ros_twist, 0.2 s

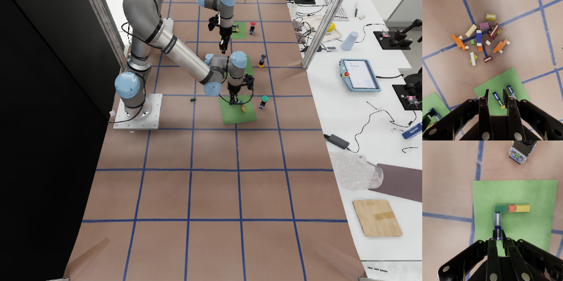R 536 -312 26, 0 0 -100, 15 -99 0, 15. L 491 -3 133, 0 0 -100, 37 93 0, 35. Camera 416 -1107 1033, 0 47 -88, 100 1 0

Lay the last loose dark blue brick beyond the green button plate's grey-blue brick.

right_twist: {linear: {x: -0.002, y: 0.000, z: -0.013}, angular: {x: 0.00, y: 0.00, z: 0.00}}
right_gripper: {position: 0.015}
left_twist: {linear: {x: 0.000, y: 0.000, z: 0.000}, angular: {x: 0.00, y: 0.00, z: 0.00}}
left_gripper: {position: 0.034}
